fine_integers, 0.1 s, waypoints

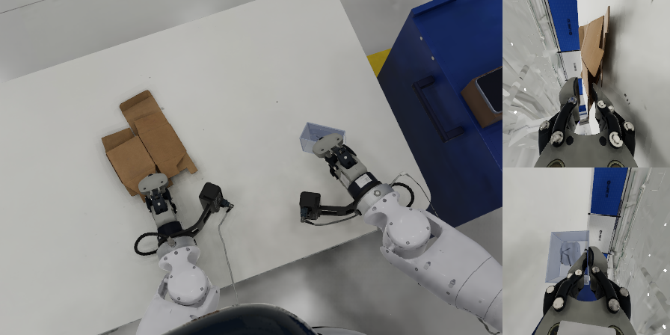R 454 -312 101, 96 17 -23, 22 7 97, 2. L 539 28 38, 98 -4 -22, -21 1 -98, 18. Camera 203 -40 1126, 25 -11 -96, -42 -91 0
45433,-31200,10118,12455,15290,11830,180,53856,2828,3801,-13404,14041,-11252,1764

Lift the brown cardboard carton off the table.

45450,-31051,10192,9001,16775,9359,0,53859,2887,3488,-13495,14050,-11236,1838
